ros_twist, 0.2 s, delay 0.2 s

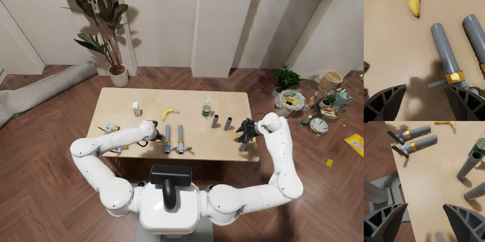R 434 -353 217, 14 55 -83, 95 -31 -5, 53. L 459 145 93, 35 -11 -93, -22 -97 3, 55. Camera -153 -35 1273, 54 1 -84, 6 -100 2

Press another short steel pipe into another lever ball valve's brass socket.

right_twist: {linear: {x: 0.010, y: -0.063, z: -0.018}, angular: {x: -0.43, y: 0.08, z: 0.13}}
right_gripper: {position: 0.052}
left_twist: {linear: {x: 0.034, y: 0.129, z: 0.002}, angular: {x: 0.02, y: 0.00, z: -0.36}}
left_gripper: {position: 0.056}
